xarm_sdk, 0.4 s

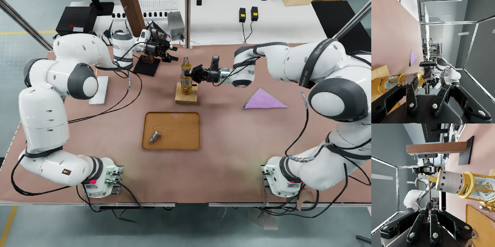R 482 18 278, 6 100 2, -1 2 -100, 5. L 601 73 299, -30 -95 0, 0 1 100, 68. Camera -53 17 935, 35 1 -94, -1 -100 -1
right.set_servo_cartesian([482.4, 17.5, 277.9, -88.9, 0.5, -3.6])
right.set_gripper_position(50)
left.set_servo_cartesian([601.4, 72.7, 299.0, 89.8, -0.4, -17.3])
left.set_gripper_position(654)

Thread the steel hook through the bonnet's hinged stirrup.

right.set_servo_cartesian([449.6, 14.5, 278.8, -89.4, 0.8, -3.9])
right.set_gripper_position(0)
left.set_servo_cartesian([601.1, 72.9, 299.1, 89.8, -0.3, -17.3])
left.set_gripper_position(658)
